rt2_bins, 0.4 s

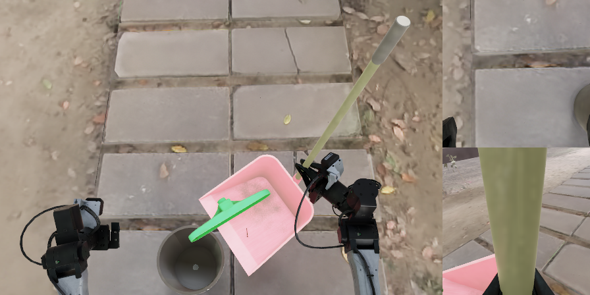R 419 -196 436, 72 69 -10, 68 -72 -11, 16. L 278 355 321, 48 -1 -88, -1 -100 1, 98. Camera 1 -3 1420, 43 2 -90, 1 -100 -2

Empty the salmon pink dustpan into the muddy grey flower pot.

0 127 128 128 128 128 128 255 128 128 128 128 128 128 0
